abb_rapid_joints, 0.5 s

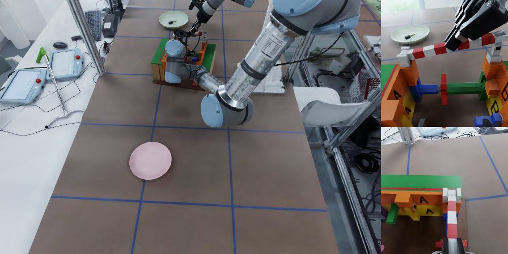R joints 21 -60 122 -104 69 84, 433 -149 213, 56 -7 -82, -17 -99 -3, 14. L joints -38 -133 -71 -163 -133 4, 460 -21 165, -11 -75 -65, -99 16 -3, 76. Camera 377 1112 1026, 3 -58 -82, -100 -4 0
T_ROB_R: MoveAbsJ [20.9,-60.3,121.7,-104.3,69.4,83.6], vmax, fine, tool0;
T_ROB_R: g_MoveTo 14.2;
T_ROB_L: MoveAbsJ [-38.2,-133.5,-71.2,-162.8,-133.0,3.8], vmax, fine, tool0;
T_ROB_L: g_MoveTo 75.6;

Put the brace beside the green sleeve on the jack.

T_ROB_R: MoveAbsJ [18.6,-61.4,121.1,-103.0,64.1,85.1], vmax, fine, tool0;
T_ROB_R: g_MoveTo 0.0;
T_ROB_L: g_MoveTo 75.7;
